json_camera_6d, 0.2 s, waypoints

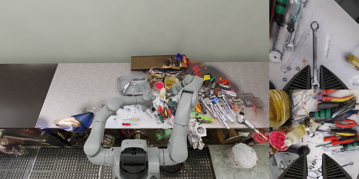R 318 47 1399, -33 36 87, 4 93 -36, 36. L 100 209 1489, -8 45 89, -77 54 -34, 22. Camera 1429, -2 -53 -84
{"right": {"position": [0.318, 0.047, 1.399], "rotation": [0.943, 0.082, 0.322, 0.043, 0.931, -0.363], "gripper": 0.036}, "left": {"position": [0.100, 0.209, 1.489], "rotation": [0.636, 0.709, -0.306, -0.768, 0.542, -0.340], "gripper": 0.022}}

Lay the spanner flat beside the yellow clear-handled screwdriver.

{"right": {"position": [0.317, 0.047, 1.399], "rotation": [0.943, 0.083, 0.322, 0.041, 0.931, -0.362], "gripper": 0.037}, "left": {"position": [0.067, 0.208, 1.486], "rotation": [0.760, 0.605, -0.238, -0.644, 0.650, -0.404], "gripper": 0.000}}
